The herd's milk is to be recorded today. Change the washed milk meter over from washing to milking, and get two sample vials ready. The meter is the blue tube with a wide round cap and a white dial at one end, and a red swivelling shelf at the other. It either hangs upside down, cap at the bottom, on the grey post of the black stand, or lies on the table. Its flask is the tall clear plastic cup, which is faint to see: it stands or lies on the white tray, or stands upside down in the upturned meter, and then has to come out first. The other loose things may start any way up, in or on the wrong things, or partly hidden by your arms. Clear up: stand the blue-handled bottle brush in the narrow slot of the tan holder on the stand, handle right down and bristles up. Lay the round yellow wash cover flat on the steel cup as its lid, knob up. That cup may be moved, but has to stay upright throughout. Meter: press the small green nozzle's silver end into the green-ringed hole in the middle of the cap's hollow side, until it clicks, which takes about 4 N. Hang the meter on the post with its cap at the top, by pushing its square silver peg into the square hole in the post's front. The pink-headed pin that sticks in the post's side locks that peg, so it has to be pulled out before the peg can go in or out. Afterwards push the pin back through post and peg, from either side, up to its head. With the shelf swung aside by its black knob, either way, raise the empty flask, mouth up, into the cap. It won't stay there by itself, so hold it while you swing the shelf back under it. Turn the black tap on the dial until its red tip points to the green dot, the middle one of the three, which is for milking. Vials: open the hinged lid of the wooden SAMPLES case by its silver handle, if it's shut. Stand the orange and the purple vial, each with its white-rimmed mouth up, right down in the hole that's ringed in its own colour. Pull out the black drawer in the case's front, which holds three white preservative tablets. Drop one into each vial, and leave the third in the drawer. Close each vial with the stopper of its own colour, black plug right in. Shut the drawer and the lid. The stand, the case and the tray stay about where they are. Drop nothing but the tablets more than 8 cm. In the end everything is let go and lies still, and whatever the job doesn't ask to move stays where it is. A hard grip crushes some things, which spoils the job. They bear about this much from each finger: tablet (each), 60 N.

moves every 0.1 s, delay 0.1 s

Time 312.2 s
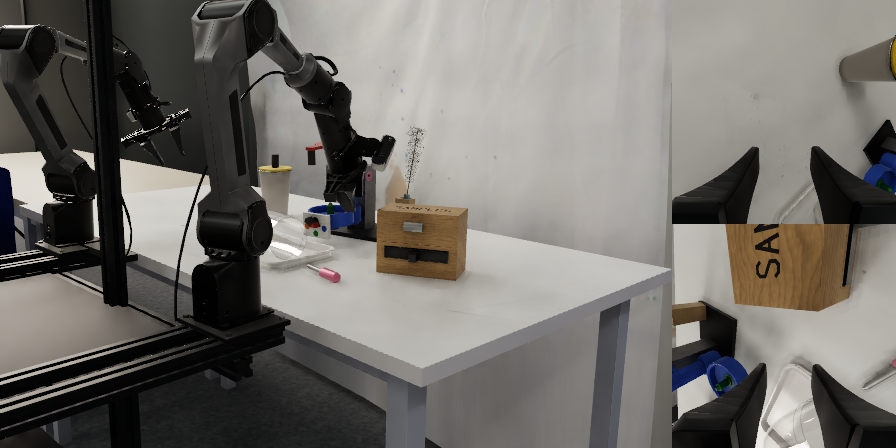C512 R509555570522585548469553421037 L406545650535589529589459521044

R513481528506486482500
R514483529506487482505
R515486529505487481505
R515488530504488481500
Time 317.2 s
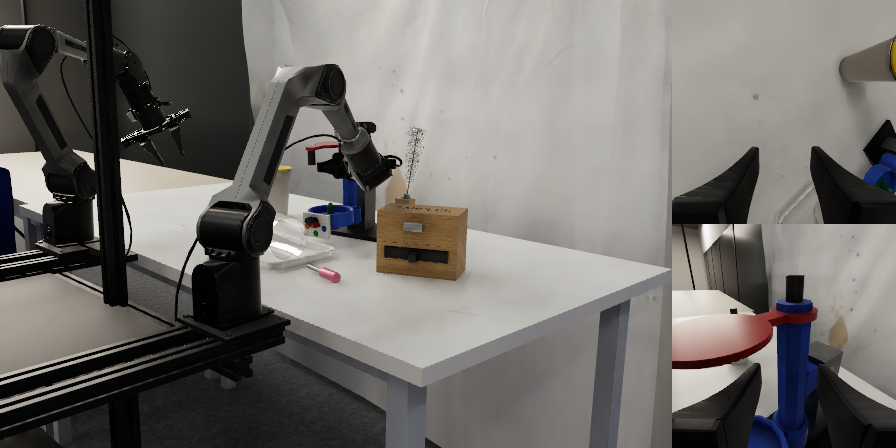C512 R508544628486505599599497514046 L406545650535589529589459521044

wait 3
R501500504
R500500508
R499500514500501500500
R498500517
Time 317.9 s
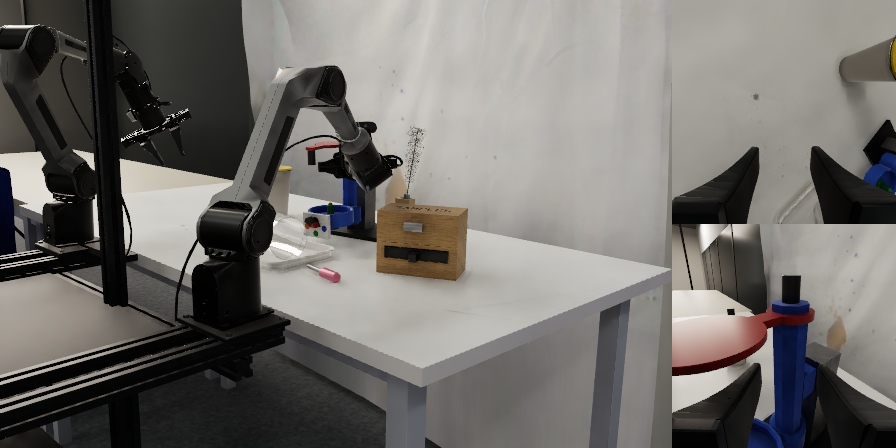C512 R509544629487505599599497513046 L406545650535589529589459521044

R498501514
R498501512
R498501511
R499500510
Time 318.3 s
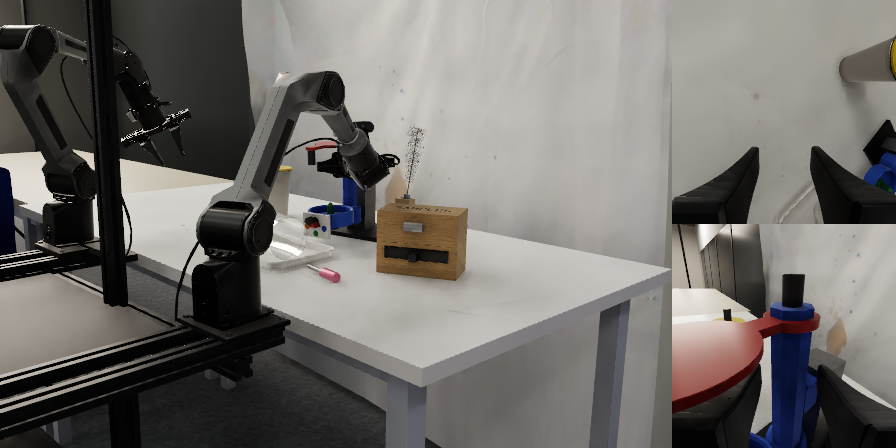C512 R508544634487505599599495513046 L406545650535589529589459521044

R499500510
R499500506
R499500506
R499500507500501501500
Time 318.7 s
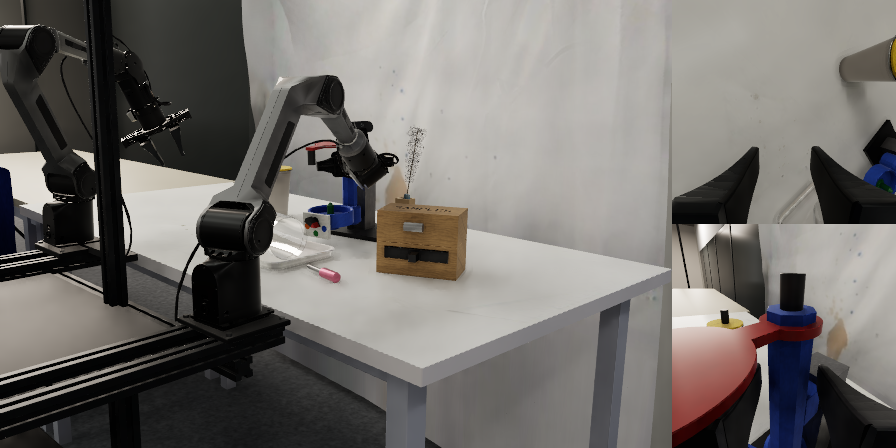C512 R508545637488505599599495513046 L406545650535589529589459521044

R499500508
R498500506
R499500503
R500500501500500501460
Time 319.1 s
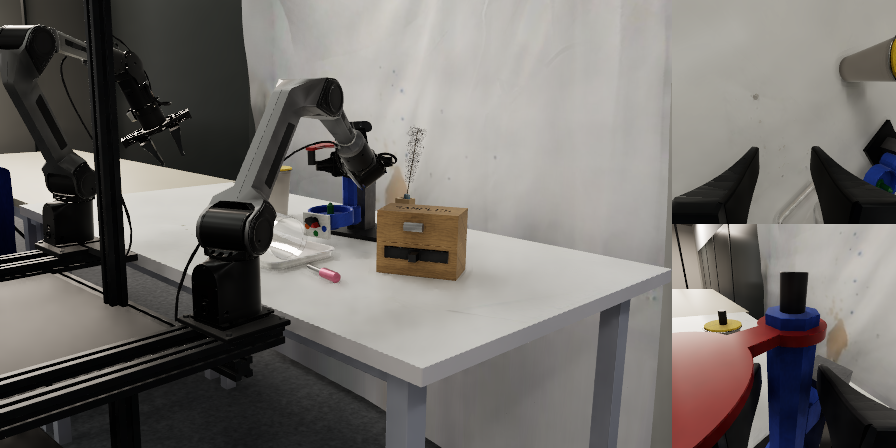C512 R508545639488505599599495512046 L406545650535589529589459521044

R500500500500500501460
R500500500500500501469
R500500500500500501469
R500500500500500501469
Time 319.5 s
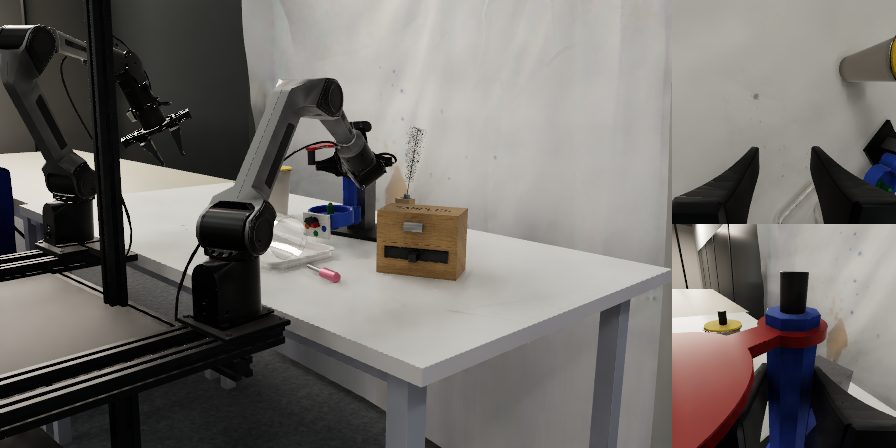C512 R508545639488505599599496512032 L406545650535589529589459521044

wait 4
R499499500499500501490
R499497499498500502490
R497497496497500502490
R495496493496500502490
R492497490497500501490
R490496487
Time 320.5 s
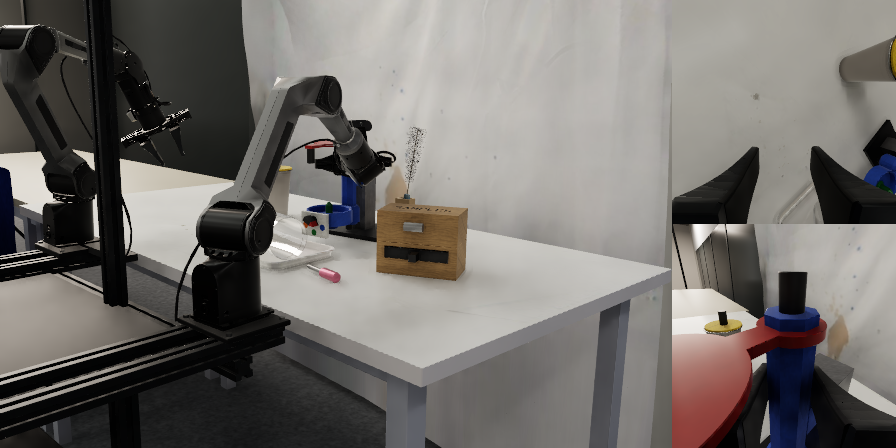C512 R507545639489507599599499511032 L406545650535589529589459521044

R490496487
R491496488
R492496490
R492495491
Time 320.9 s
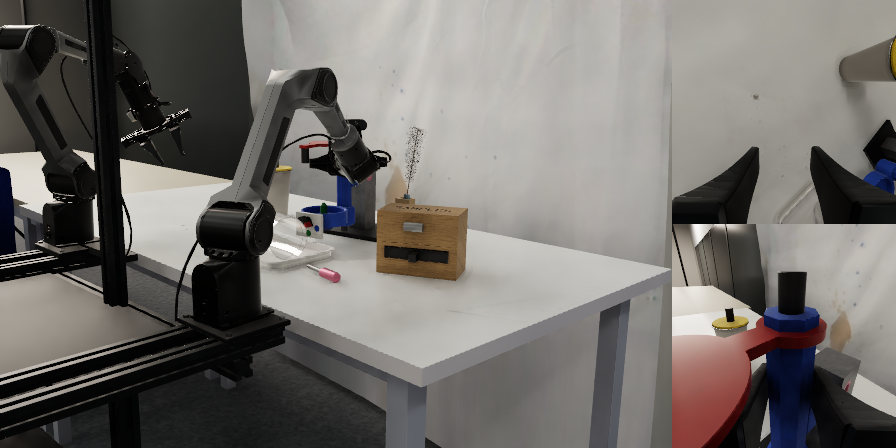C512 R504545635489509599599499511032 L406545650535589529589459521044

R493495491
R493494491
R493493492
R494491494
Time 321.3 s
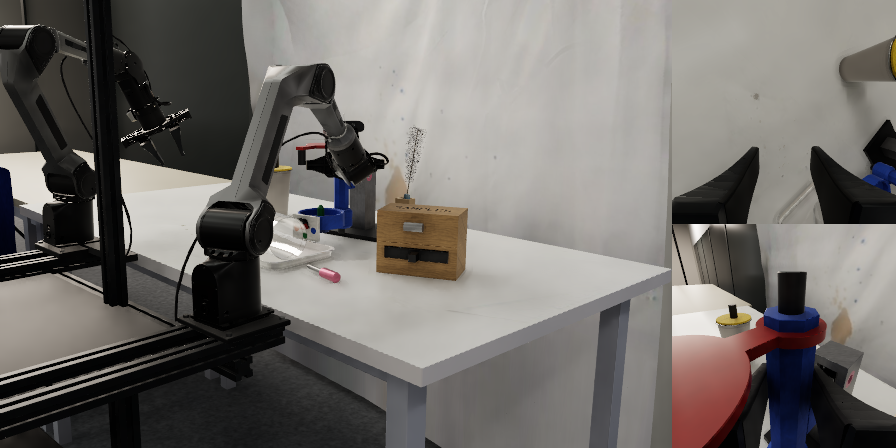C512 R503546633489510599599500511032 L406545650535589529589459521044

R495490497
R495490498502498498490
R495489498503498498490
R495489498503498498490
R495489498503498498490
R495489498503498498490
R495489498503498498490
R495489498503498498490
R495489498503498498490
R495490499502498498490
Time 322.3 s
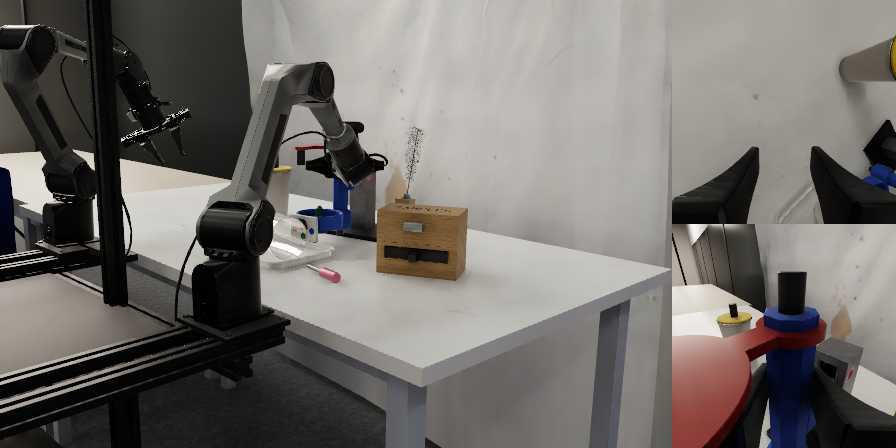C512 R503546632490510599599501510032 L406545650535589529589459521044

R496491500
R497493500
R499494500
R499494500
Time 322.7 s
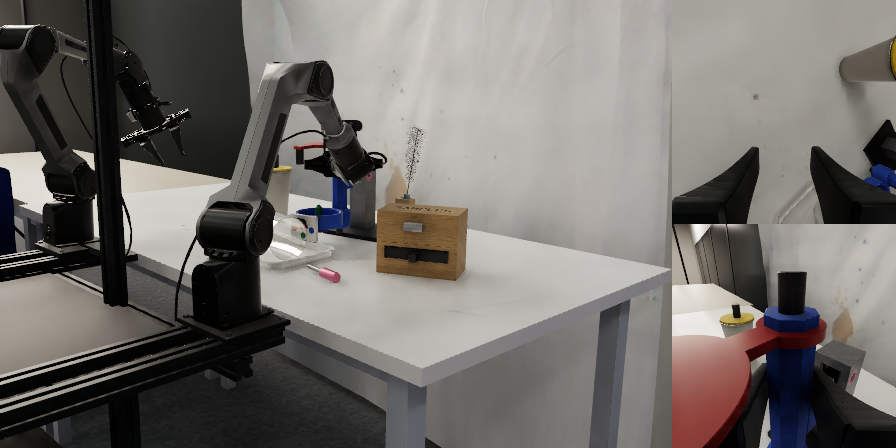C512 R502545631489510599599500511032 L406545650535589529589459521044

R499494500
R500494500
R499494500
R499494500
R500495500
R500495500
R500496500
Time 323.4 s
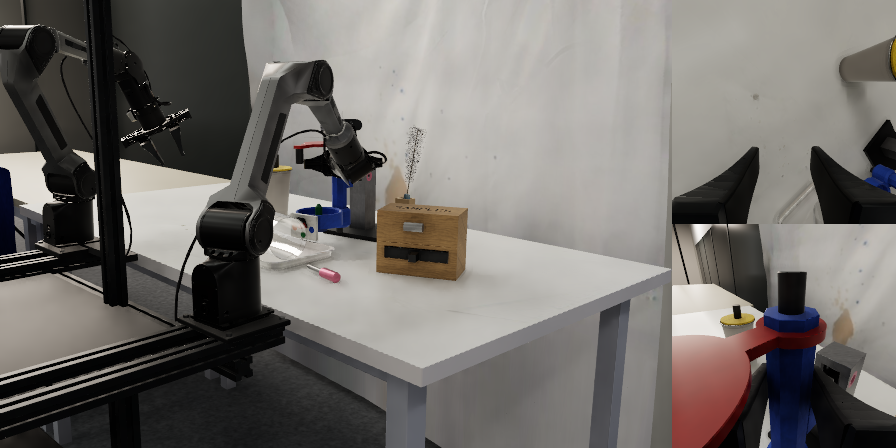C512 R502544631488510599599499512032 L406545650535589529589459521044

R499496501
R500496501
R500496500
R500496500
R500496501
R500497501
R500496501
R500497500
R500496500
R499492500
R498488500
R498481500
R498476500
R503473498500504498490
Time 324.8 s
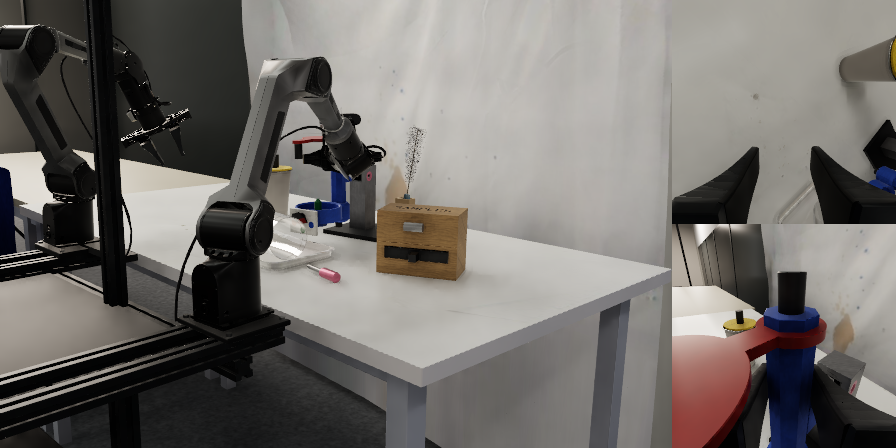C512 R501541631488509599599498513032 L406545650535589529589459521044

R508471497500507494490
R514471496499512490490
R519473495498515487490
R518477496496516485490
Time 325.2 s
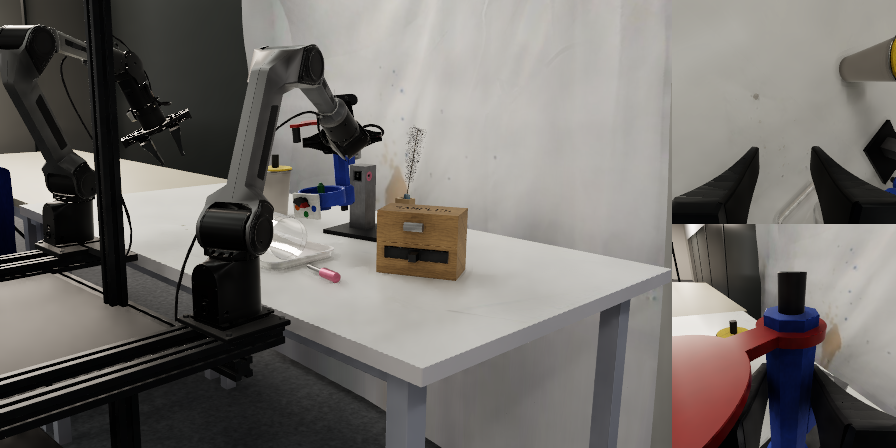C512 R503531630495509599599490506032 L406545650535589529589459521044

R515480497494516484490
R505486501492514484490
R497489504490511484490
R488496509488507484490
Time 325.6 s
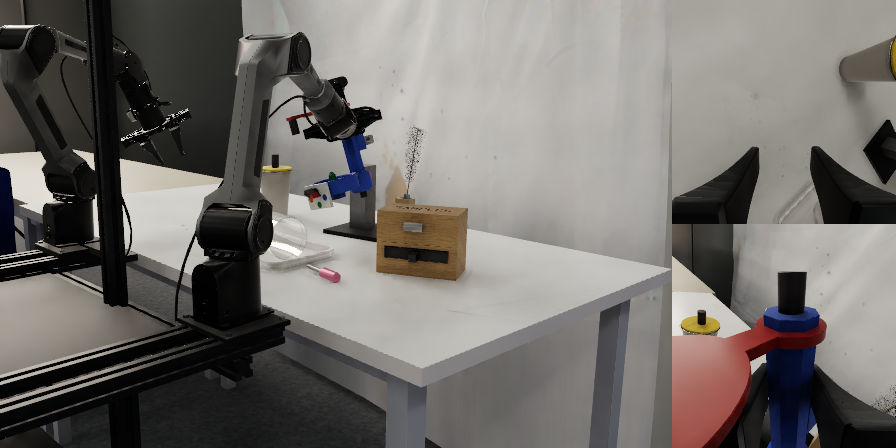C512 R506525630512516598595471493032 L406545650535589529589459521044

R483501512487504484490
R479508513485501484490
R477513513484499484490
R476520513483496485490
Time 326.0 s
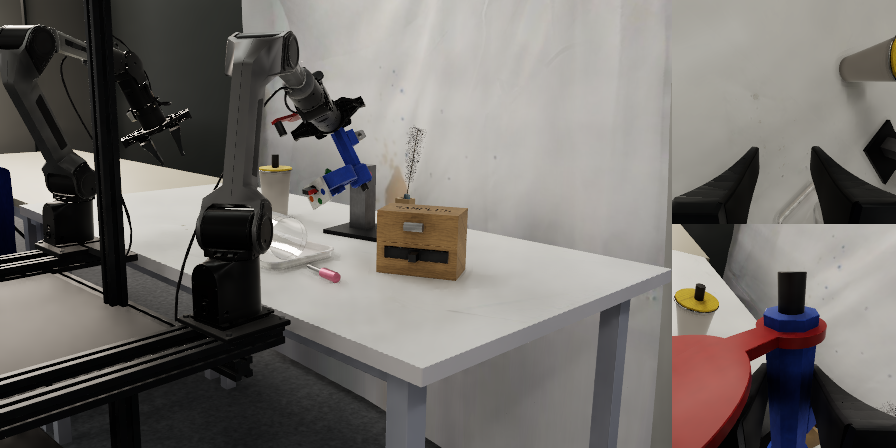C512 R499525633519527594588452496032 L406545650535589529589459521044

R476525513483495485490
R476528513483494486490
R476528512483492485490
R476527510483490485490
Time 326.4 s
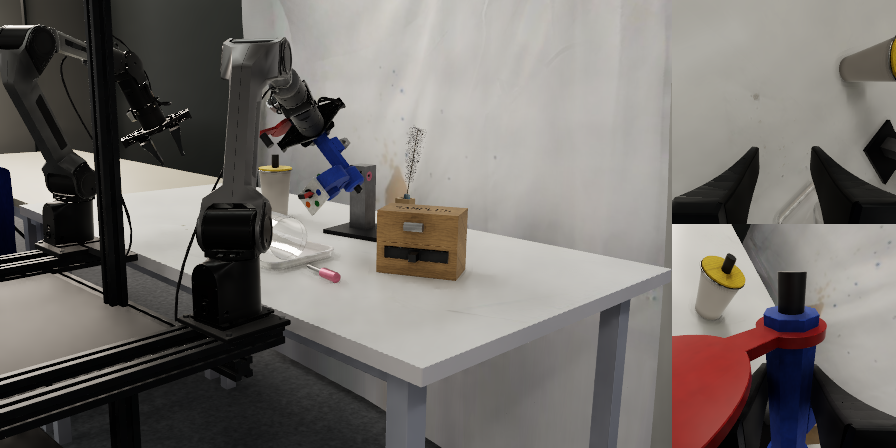C512 R490532637518541589579440512032 L406545650535589529589459521044

R476527509484490486490
R476527508485489486490
R476527508485489486490
R476527507485488486490
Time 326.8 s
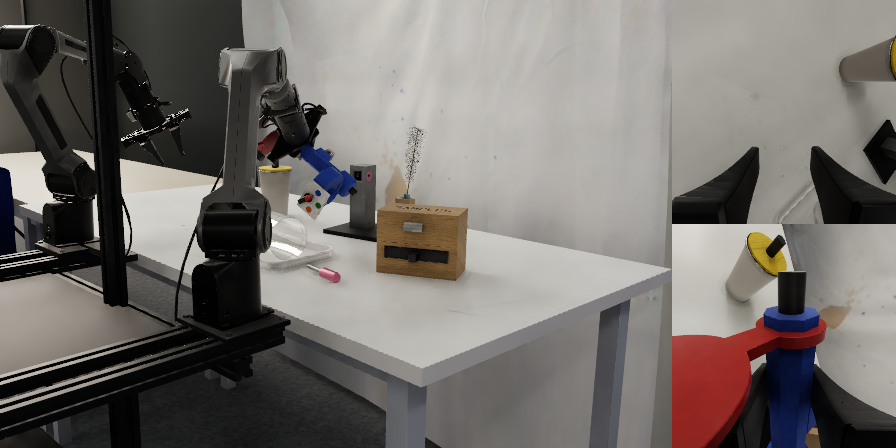C512 R482541640514553583566432532032 L406545650535589529589459521044

R476527506485487487490
R476527505485486487490
R476527504486486486490
R476528502486486486490
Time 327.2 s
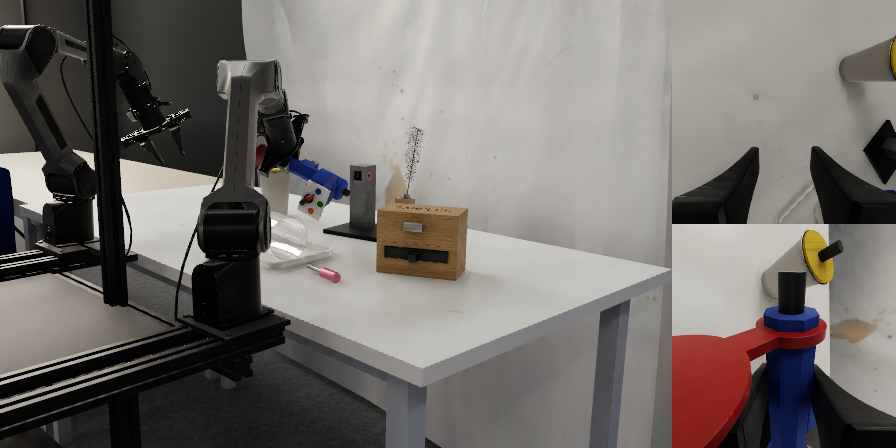C512 R473549642510564576550430552032 L406545650535589529589459521044

R475527502486485487490
R476527501486484487490
R476527500487484487490
R476527499487484487490
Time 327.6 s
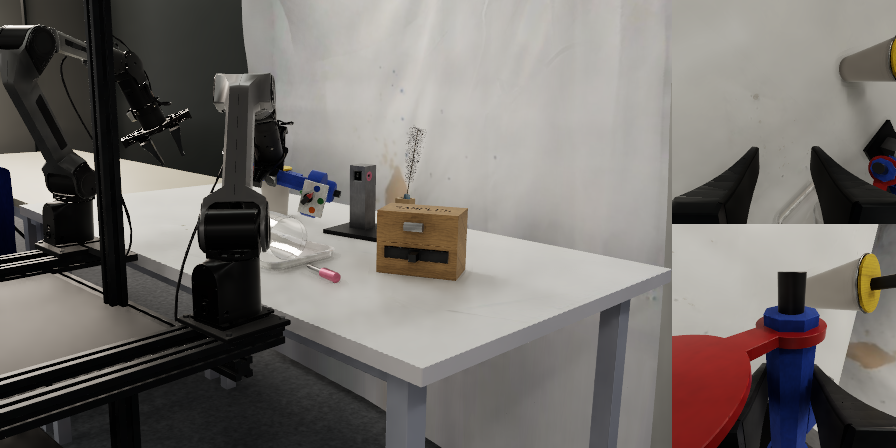C512 R465556643507573568530433568032 L406545650535589529589459521044

R475527498487483487490
R475527497488483487490
R475527496488483488490
R474527495488483488490
